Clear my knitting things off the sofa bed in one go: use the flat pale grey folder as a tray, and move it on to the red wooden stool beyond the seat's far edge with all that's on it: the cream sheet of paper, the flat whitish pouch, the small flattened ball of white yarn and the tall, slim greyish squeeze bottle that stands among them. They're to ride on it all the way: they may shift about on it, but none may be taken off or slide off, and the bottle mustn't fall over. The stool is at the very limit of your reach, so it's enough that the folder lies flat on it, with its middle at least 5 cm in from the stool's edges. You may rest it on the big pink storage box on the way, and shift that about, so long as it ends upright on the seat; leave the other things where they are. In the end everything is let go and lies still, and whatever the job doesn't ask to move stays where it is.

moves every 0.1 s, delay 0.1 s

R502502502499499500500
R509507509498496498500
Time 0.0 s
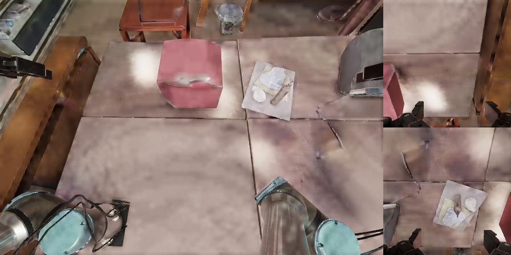C564 R612584323505587549400503504088 L397585331500587549400498504087

R518515519496491497500
R530526533493484494500
R540540546490478492500
R547557559487472491500
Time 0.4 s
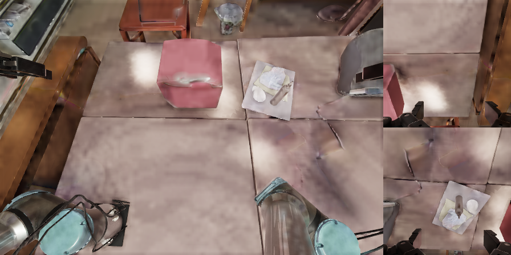C564 R616588327503588547400505498088 L397585331500587549400498504087

R551574570485466490500
R552593578483461489500
R539577562487469491500
R535591564486466491500
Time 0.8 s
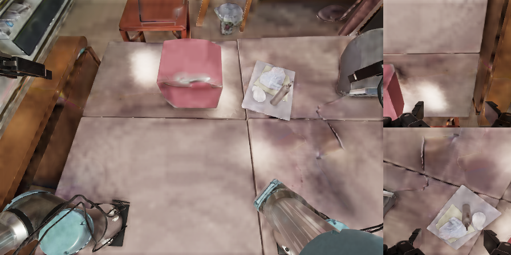C564 R627604343500593536405511471088 L397585331500587549400498504087

R530605565486464492500
R522586551489471494500
R518603554487467493500
R513616553487464494500
